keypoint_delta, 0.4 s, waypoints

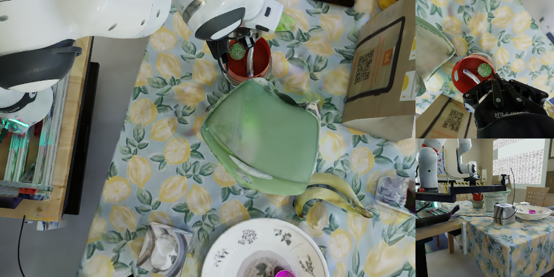R 78 1111 429, 3 100 2, -41 -1 91, 5. Camera 1265, 0 99 14, 100 0 0

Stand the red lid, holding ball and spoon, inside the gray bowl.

R512555509491500500496500491
